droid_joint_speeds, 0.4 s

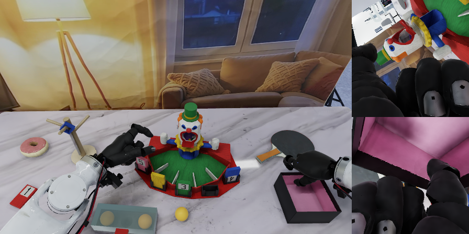R joints -84 -35 70 -75 -48 -32 7, 472 -378 64, 1 21 -98, -100 -2 -1, 34, tips -59 -108 191, -47 -152 202, -50 -116 104, -25 -109 113, -14 -106 107. L joints 86 -63 -68 -90 6 -9 -7, 499 76 181, 17 -98 -7, 96 18 -22, 53, tips -34 106 213, -18 162 216, -23 116 122, -2 109 119, 11 106 111. Camera 82 -8 695, 72 1 -69, 0 -100 -1

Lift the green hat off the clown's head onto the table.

[-0.05, 0.11, 0.08, -0.21, 0.17, 0.06, 0.16, 0.38, -0.023, 0.024, 0.003, -0.024, -0.035, 0.011, 0.000, 0.000, 0.000, 0.000, 0.000, 0.000, 0.000, 0.000, 0.000, 0.23, 0.33, -0.50, -0.43, -0.51, 0.56, -0.19, 0.54, 0.010, 0.011, -0.002, 0.009, -0.016, -0.006, 0.000, 0.000, 0.000, 0.000, 0.000, 0.000, 0.000, 0.000, 0.000]
